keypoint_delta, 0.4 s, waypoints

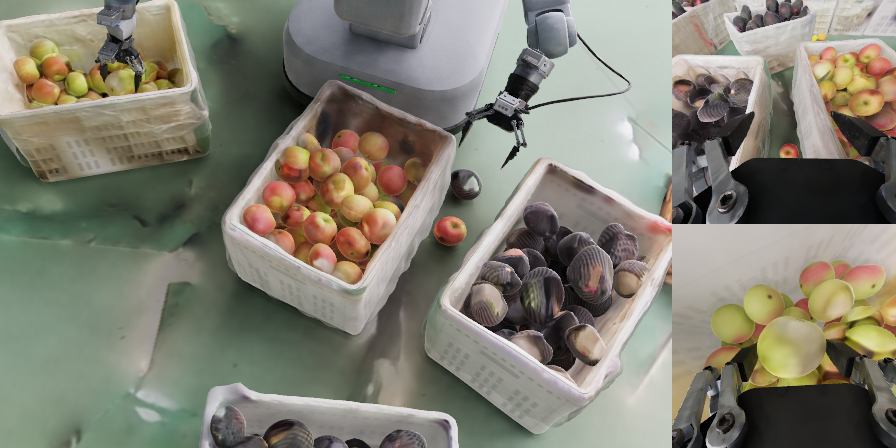R -529 1326 1181, -16 92 -35, -97 -8 22, 84. L 356 1116 818, -46 59 -67, -82 1 57, 101. Camera 1496, 3 86 50, 100 -4 0

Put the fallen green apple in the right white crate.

R501512499460497510540504492
